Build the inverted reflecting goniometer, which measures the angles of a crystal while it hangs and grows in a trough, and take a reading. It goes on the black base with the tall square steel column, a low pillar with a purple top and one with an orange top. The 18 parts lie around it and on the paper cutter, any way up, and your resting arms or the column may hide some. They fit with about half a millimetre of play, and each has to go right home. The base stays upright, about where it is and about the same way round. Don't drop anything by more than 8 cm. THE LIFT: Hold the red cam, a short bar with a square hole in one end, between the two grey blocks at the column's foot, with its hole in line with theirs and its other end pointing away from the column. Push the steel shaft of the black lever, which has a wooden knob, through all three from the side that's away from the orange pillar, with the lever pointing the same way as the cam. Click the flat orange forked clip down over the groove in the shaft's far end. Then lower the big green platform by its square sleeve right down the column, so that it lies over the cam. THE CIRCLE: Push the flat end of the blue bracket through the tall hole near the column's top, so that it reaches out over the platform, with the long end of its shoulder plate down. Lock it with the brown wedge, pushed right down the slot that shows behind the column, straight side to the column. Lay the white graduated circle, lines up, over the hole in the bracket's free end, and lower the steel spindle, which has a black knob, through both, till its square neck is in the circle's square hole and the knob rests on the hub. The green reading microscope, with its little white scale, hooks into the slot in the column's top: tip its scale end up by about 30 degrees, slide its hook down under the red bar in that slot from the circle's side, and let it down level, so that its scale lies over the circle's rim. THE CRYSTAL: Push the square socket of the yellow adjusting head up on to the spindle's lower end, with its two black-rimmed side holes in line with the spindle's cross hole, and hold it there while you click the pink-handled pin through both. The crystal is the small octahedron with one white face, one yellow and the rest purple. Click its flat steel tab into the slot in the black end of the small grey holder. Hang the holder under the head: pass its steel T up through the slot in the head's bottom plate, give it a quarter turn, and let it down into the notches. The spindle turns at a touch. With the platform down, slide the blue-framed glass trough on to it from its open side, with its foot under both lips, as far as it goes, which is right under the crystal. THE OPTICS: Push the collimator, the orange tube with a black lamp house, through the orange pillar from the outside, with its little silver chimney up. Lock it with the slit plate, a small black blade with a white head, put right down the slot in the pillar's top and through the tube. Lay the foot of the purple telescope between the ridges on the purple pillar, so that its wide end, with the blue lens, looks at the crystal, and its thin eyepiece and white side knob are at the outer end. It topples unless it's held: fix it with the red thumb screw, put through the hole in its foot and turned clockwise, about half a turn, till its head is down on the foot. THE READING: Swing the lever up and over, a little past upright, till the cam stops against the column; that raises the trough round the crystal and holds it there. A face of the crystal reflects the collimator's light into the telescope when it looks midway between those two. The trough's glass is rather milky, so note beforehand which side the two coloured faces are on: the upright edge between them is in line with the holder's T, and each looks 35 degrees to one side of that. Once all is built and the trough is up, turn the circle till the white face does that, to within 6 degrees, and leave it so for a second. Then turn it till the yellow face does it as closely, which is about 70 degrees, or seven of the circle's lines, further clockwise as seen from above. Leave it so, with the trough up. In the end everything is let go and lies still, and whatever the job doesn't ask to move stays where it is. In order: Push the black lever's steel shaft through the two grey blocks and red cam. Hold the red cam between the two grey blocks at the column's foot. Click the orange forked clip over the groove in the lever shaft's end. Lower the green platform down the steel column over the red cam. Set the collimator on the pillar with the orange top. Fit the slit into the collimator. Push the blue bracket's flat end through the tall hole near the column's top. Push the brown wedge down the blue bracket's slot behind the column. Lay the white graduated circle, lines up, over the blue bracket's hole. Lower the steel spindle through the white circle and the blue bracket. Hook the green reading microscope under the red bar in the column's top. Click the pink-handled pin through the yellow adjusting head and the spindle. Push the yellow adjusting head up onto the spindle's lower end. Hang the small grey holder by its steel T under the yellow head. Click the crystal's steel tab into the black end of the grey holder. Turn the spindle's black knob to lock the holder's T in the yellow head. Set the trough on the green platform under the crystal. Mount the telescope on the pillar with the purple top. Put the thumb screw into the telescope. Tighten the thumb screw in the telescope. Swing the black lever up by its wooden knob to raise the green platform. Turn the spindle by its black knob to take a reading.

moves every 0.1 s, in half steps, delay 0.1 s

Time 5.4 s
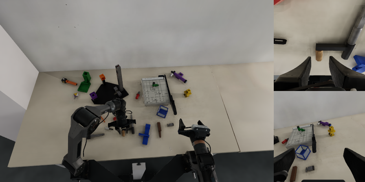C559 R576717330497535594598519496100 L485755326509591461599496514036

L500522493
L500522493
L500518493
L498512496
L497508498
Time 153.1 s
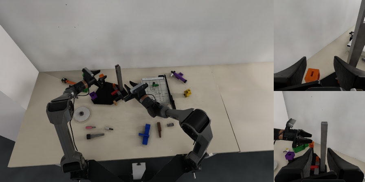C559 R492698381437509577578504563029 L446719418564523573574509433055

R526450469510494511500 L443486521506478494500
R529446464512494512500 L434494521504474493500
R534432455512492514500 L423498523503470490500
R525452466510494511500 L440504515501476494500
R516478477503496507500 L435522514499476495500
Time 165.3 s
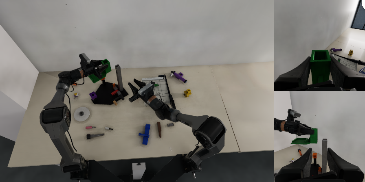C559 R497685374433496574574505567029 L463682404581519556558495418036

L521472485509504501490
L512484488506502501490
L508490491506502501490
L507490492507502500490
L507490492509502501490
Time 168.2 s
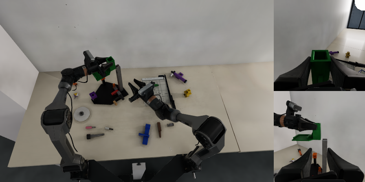C559 R497685374433496574574505567029 L470674403583517553554502416036

L531498521
L519522523495496501490
L512528523495496501490
L510526522495496501490
L509518520
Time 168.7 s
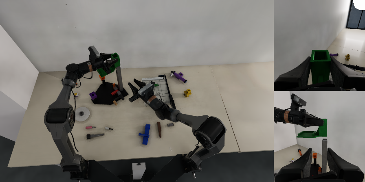C559 R497685374433496574574505567029 L476671406584518552553503415036

L505518515
L503522511
L501520510
L499518509
L499518509
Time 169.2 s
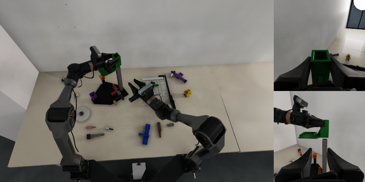C559 R497685374433496574574505567029 L477672406583518552553502415036

L499518509
L499518509
L499518509
L499518509
L499514506
L498510503
hold
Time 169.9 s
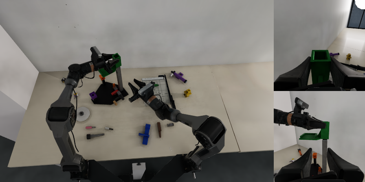C559 R497685374433496574574505567029 L477674408583519553554501416036

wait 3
L501502498
L502504497
L502510497
L501512498
L501508498
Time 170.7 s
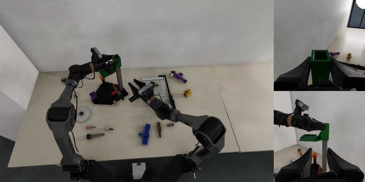C559 R497685374433496574574505567029 L477676407582519553554501416036

L501508498
L500512500
L500514500
L500510500
L500508500
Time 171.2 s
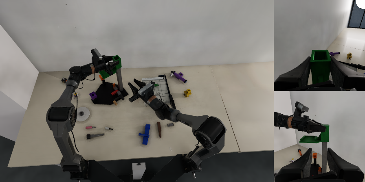C559 R497685374433496574574505567029 L477678407583518553554501416036

hold
hold
L498512499499500502506
L498520499
L498528499
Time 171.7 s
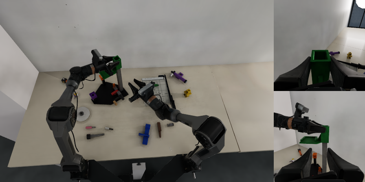C559 R497685374433496574574505567029 L477679407582519553554502416036

L498532499498500503500
L498534499
L498532499
L498524499
L498524499498502503500
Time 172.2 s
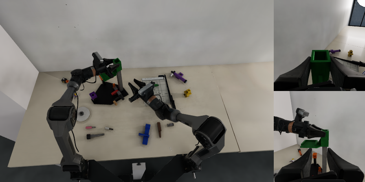C559 R497685374433496574574505567029 L477683407582519554555502416036

L498528499
L498532499497502505500
L498532499497502505500
L498538499497502505500
L498544499497502505500
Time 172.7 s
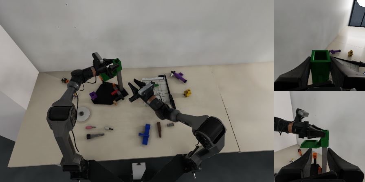C559 R497685374433496574574505567029 L477683407582519554555502416036

L498544499497502505500
L498544499494502506500
L498544499494502506500
L498544499494502506500
L498544499494502506500
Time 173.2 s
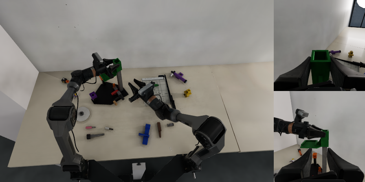C559 R497685374433496574574505567029 L477683407582518554555502417036

L498544499493502508500
L498544499493502508500
L498544499493502508500
L498544499493502508500
L498544499493502508500
L498544499493502508500
L498544499493502508500
L498542499494502506500
L498540499494502506500
L498536499494502506500
L498536499494502506500
L498536499494502506500
L497536501494502506500
L498536499494502506500
L498536499494502506500
L498536499494502506500
L497536501494502506500
L498536499494502506500
L498534499495502504500
L498534499495502504500
L498534499494502506500
L498534499494502506500
L498534499495502504500
L498534499495502504500
L498534499494502506500
L498534499494502506500
L498534499494500506500
L498534499494502506500
L497554501494502506500
L497574501495500504500
L499592502494500506500
L498606503496500507500
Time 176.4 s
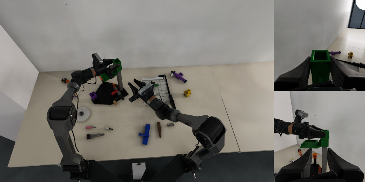C559 R497685374433496574574505567029 L477684407583514554555502416036

L498622503494502510500
L498640503492500514500
L498656503488500516500
L498652503485500521500
L496658502484500523500
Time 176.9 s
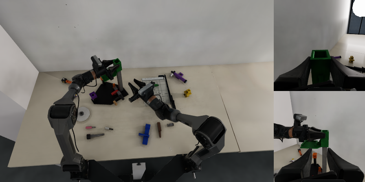C559 R497685374433496574574505567029 L477684407584503554554504416036

L496658502482498526500
L497656501481498528500
L496656502480496530500
L496654502478496529500
L496654502477496530500
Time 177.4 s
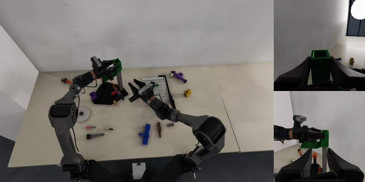C559 R497685374433496574574505567029 L477684407584501554554505416036

L496656502477496530500
L496656502477496530500
L496654502477498530500
L496654502477498530500
L496654502477496530500
L496654502477496530500
L496656502477496530500
L496656502477498530500
L500500500500500500500
hold
L500532504495500504500
L500536504492500505500
